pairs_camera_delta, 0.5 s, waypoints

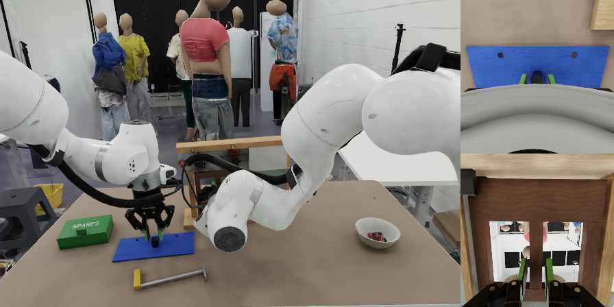R -37 103 972, -10 -24 97, -99 8 -8, 26. L -224 240 883, 4 93 38, 99 -7 8, 34. Camera 581, -4 -93 -37

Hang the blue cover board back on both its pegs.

R: position x=+35 y=-4 z=+3 rotation rx=+0.2 ry=+0.0 rz=+0.0 grip=+1 | L: position x=+0 y=+15 z=+6 rotation rx=+0.2 ry=+0.0 rz=-0.1 grip=-1
